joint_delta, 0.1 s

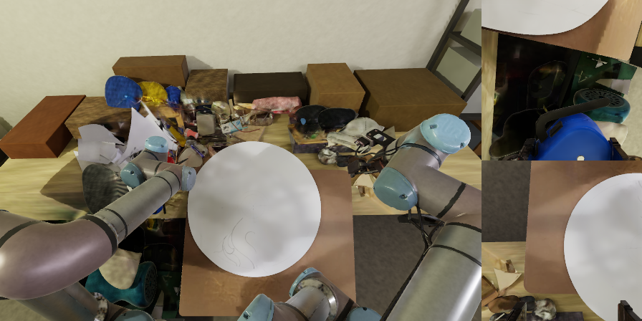R joints 44 -126 111 -94 -70 -41, 375 -368 728, 46 2 -89, 1 100 3, 88. L joints 75 -85 112 -104 -78 -114, 458 382 461, -16 27 -95, -98 -16 11, 71. Camera -117 -4 1304, 70 2 -72, 0 -100 -3

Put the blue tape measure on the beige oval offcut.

L509528382570514603460
